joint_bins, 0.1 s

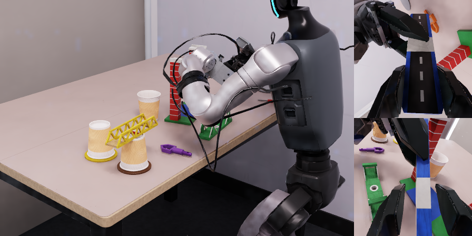R joints -16 -54 9 -19 34 6 45, 264 -73 132, 36 90 -23, 92 -31 25, 37. L joints -49 40 -20 -15 44 -49 -43, 268 -39 154, 28 -87 -41, 37 49 -79, 36. Camera -489 1169 564, 55 -75 -37, -80 -60 1

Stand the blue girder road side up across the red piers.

136 123 121 129 132 123 133 119 128 128 129 128 127 128 129 73
